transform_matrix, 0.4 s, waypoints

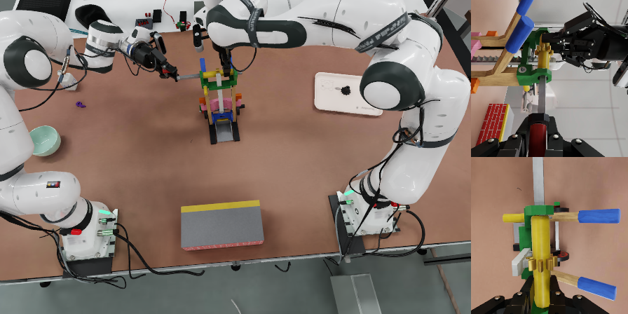R 425 -32 298, -2 -2 -100, 100 5 -2, 21. L 442 158 289, -67 -74 4, 4 2 100, 22. Camera -264 -18 1050, 42 -2 -91, -8 -100 -1
right matrix: -0.054 0.998 -0.020 0.425 0.998 0.053 -0.023 -0.032 -0.022 -0.021 -1.000 0.298; gripper: 0.021
left matrix: 0.745 0.038 -0.666 0.442 -0.667 0.019 -0.745 0.158 -0.016 0.999 0.039 0.289; gripper: 0.022

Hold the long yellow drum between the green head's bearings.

right matrix: -0.055 0.998 -0.018 0.425 0.998 0.055 -0.018 -0.030 -0.017 -0.019 -1.000 0.298; gripper: 0.000
left matrix: 0.745 0.040 -0.666 0.442 -0.666 0.016 -0.745 0.150 -0.019 0.999 0.038 0.290; gripper: 0.000
